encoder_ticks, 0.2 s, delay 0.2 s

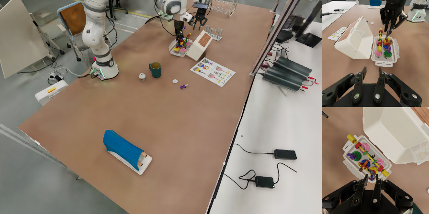R joints 34 21 21 -115 -9 136 14, 353 -33 115, 1 1 -100, 73 -69 0, 30. L joints -68 8 36 -143 -85 145 129, 414 203 117, 6 -65 -76, -100 -10 0, 44. Camera 861 -1148 858, -32 50 -81, 86 50 -3
2436,2292,2283,737,1941,3594,2206,30,1280,2134,2456,416,1076,3700,3512,44

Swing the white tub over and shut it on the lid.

2425,2254,2294,743,1965,3541,2187,30,1336,2256,2464,552,1086,3580,3501,0
